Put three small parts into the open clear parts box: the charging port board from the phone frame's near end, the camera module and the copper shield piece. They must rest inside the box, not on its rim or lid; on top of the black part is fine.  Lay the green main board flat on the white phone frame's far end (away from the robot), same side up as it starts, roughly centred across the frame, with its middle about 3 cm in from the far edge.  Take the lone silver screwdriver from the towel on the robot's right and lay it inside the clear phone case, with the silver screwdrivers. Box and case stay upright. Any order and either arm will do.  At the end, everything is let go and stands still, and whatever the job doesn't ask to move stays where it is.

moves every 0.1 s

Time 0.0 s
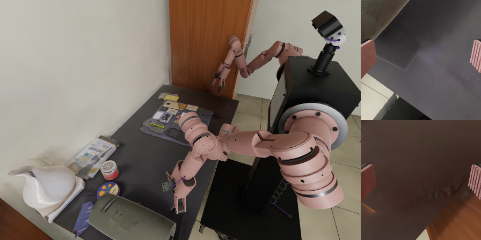C539 R563663539473596508470484594081e618635550 L490662330472595509472482594081e538629359

R496500498499501501500e498501498
R485499492497503503500e492503491
R472499485494505504500e484506482
R460499478491507506500e477508473
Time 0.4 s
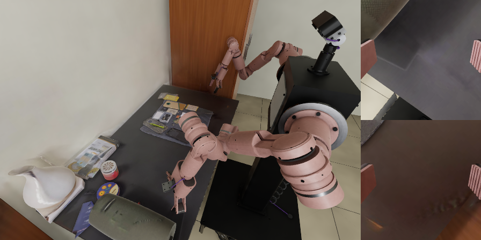C539 R555664536469595504476488596081e614637545 L490662330472595509472482594081e538629359

R451498471490509507500e473508465
R446498464489509506500e468506458
R443497457490508505500e466502452
R444496451491506504500e466497447
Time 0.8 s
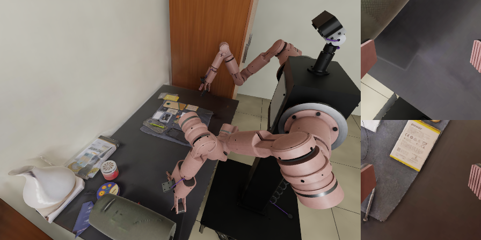C539 R532664521461592495490501600081e602638527 L490662330472595509472482594081e538629359

R447494447494504504500e468493444
R451492444496503503500e471488443
R458489443e474483445
R465486444501499502500e479481449
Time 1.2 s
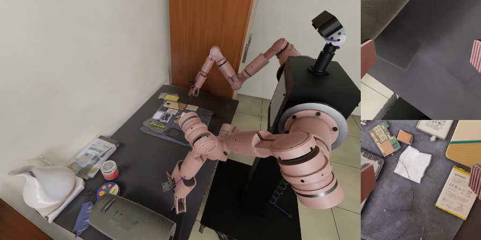C539 R512662499458591494494505600081e591634505 L490662330472595509472482594081e538629359

R471484449503498503500e485481455
R478484456503498503500e489483462
R485486467503498502500e493486472
R491489480e496490483
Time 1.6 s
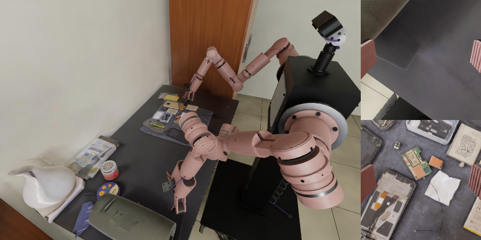C539 R504657483456590496492500600081e587628491 L490662330472595509472482594081e538629359

R497494492e498496493
R499497497
R499497499
R499497499
R500497499
R500497500
R499498500
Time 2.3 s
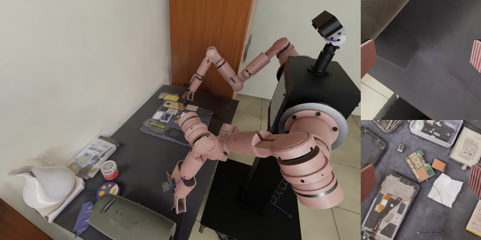C539 R503656482455589496492500600081e586627489 L490662330472595509472482594081e538629359

hold
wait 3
R499501500e500500500
R495505501501498499500e499499500
R490509502501495498500e497496501
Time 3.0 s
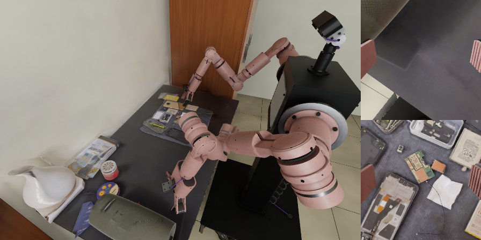C539 R502657482456590496490499599081e585626489 L490662330472595509472482594081e538629359

R486514502502493498500e495493502
R484518502502492497500e493491502
R483522502502491496500e492488502
R483524501502490495500e491486502
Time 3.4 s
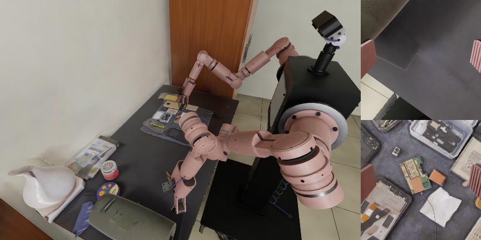C539 R495666483461592493476497597081e583622490 L490662330472595509472482594081e538629359

R485526498501488495500e490485503
R488527496501488496500e492486503
R491528494501488496500e492487502
R494526491500488497500e492486502
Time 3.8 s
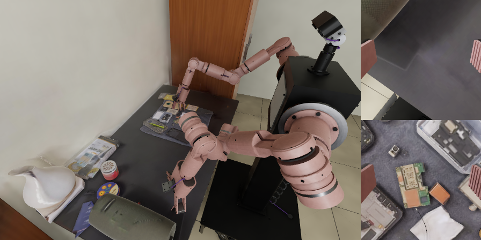C539 R490678480469594489458497591081e579616491 L490662330472595509472482594081e538629359

R497523490499489497500e493488502
R499521490499490497500e494487502
R500517490499492498500e495489501
R501512492500494499500e497493501
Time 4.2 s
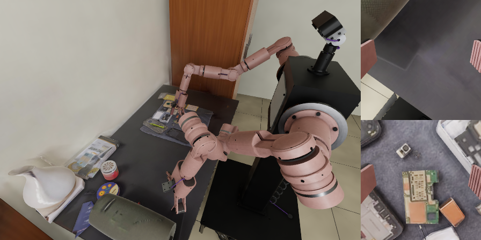C539 R490686476474595483447500584081e577612491 L490662330472595509472482594081e538629359

R501507495500496499500e498496501
R500503499e499498501
hold
hold
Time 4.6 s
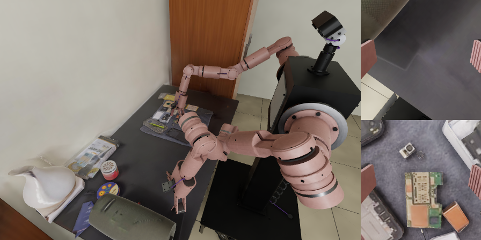C539 R490687475475595483444500583081e576610492 L490662330472595509472482594081e538629359

hold
hold
R501500501500500500471
R501501501500501500471
R501501502500501501479
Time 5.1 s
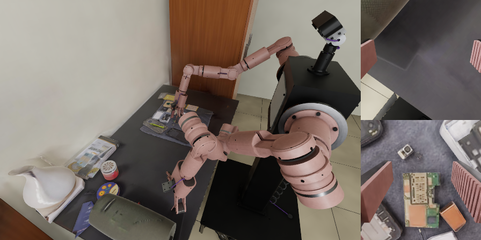C539 R489686476474595483445500583054e576611492 L490662330472595509472482594081e538629359

R501501502
R501502501
R501502500
R501502500
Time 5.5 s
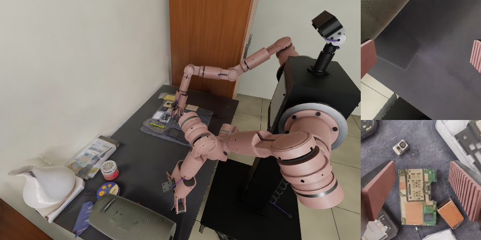C539 R490687477473595483445499584052e577613492 L490662330472595509472482594081e538629359

R501502500
R500502500
R500502500
R500502500
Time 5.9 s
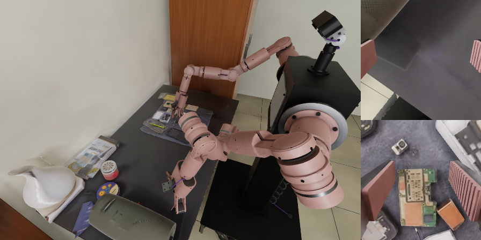C539 R489688477473595483445499584052e577613492 L490662330472595509472482594081e538629359

R500502500
R500502500
R500502500
R500502500
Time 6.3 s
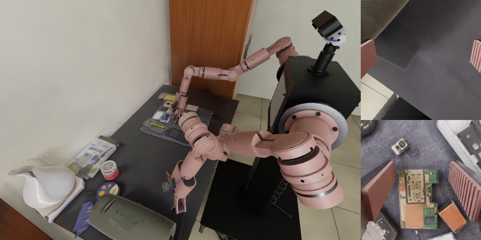C539 R489689477473595483445499584052e577613492 L490662330472595509472482594081e538629359

R501503500
R501502500
R500502500
R500502500
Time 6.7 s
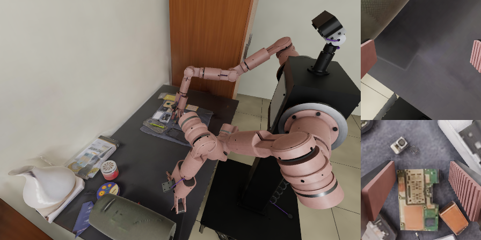C539 R490690477473595483445499584052e577613492 L490662330472595509472482594081e538629359

R500502500
R500502500
R501502500
R500500500
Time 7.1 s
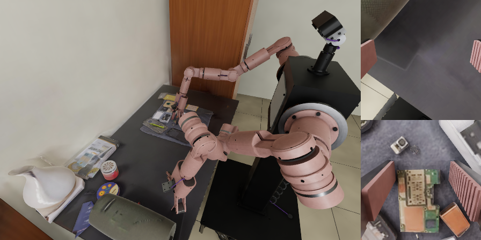C539 R490690477473595483445499584052e577613492 L490662330472595509472482594081e538629359

hold
R501499500
hold
hold
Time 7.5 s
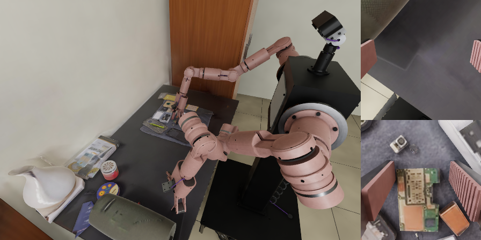C539 R490690477473595483445499584052e577613492 L490662330472595509472482594081e538629359

hold
hold
R500499500500500500483
R500499501500500500483
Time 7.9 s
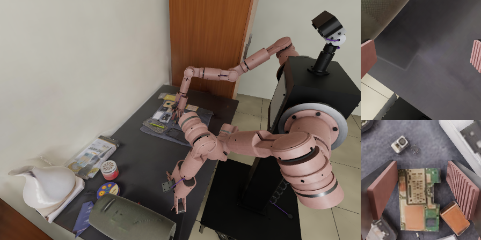C539 R490690477473595483445500584044e577613492 L490662330472595509472482594081e538629359

R500499500500500500488
R500499500500500500495
R500500500500500500495
R499500500500500500495
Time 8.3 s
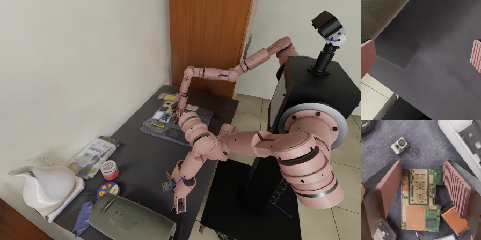C539 R489690477473595483445500584041e577613492 L490662330472595509472482594081e538629359

R500492500500500500505
R500484500
R511479490500492500500
R525477480500483500500
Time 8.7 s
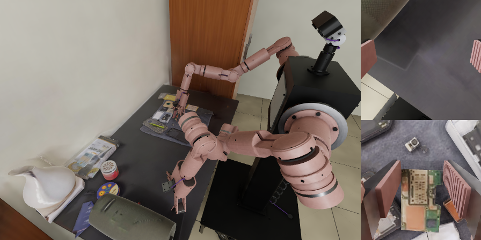C539 R494683474475595481438500578041e578614491 L490662330472595509472482594081e538629359

R525478479500481500500
R522481481500481500500
R512489490500489500500
R502498498
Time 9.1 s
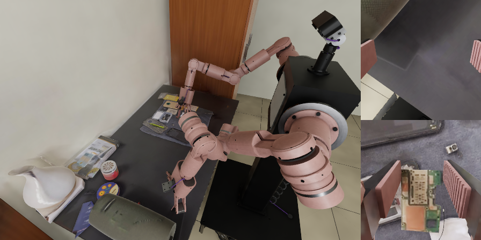C539 R501676468480595476423500564041e579617490 L490662330472595509472482594081e538629359

hold
hold
hold
R502503499500498500500e501502499
R506511495500491500500e502504499
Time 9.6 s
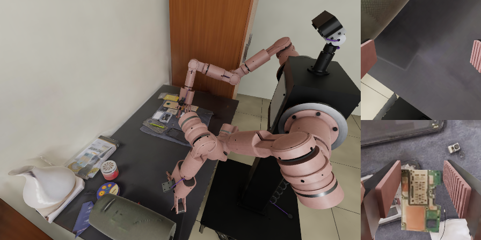C539 R502678468481595476421499561041e580617490 L490662330472595509472482594081e538629359

R511519491500483500500e503505498
R515523489500480500500e503505497
R515521489500482500500e503504498
R510514492500488499500e501501499
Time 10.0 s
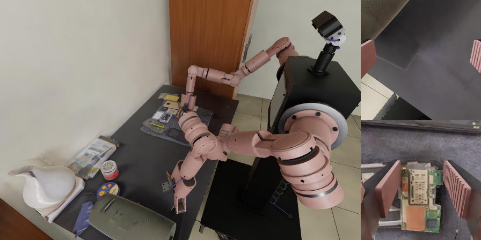C539 R507687464488595472408499538041e581620489 L490662330472595509472482594081e538629359

R504505497500495499500e499499500
hold
hold
hold
hold
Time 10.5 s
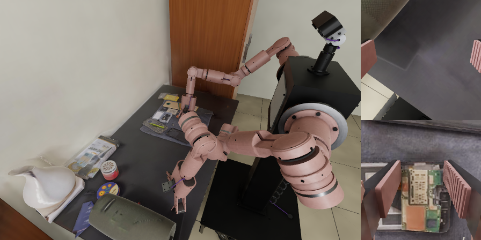C539 R508688463489595471407500536041e581619489 L490662330472595509472482594081e538629359

R500500500500500500514
R500499500500500500512
R500491500500500500509
R500484500
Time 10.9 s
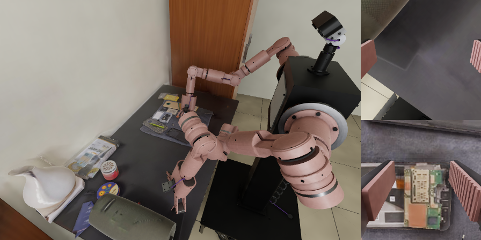C539 R509686463490595471406501535052e581620488 L490662330472595509472482594081e538629359

R511481497498500501500
R522481494496500502500
R528483493496501502500
R530481493496501502500
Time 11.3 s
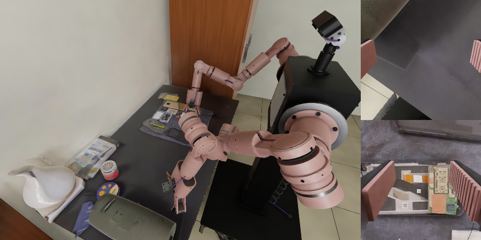C539 R517676461487593467407499536052e586626487 L490662330472595509472482594081e538629359

R526483494495500502500
R522486495495500502500
R512492497
R503499499
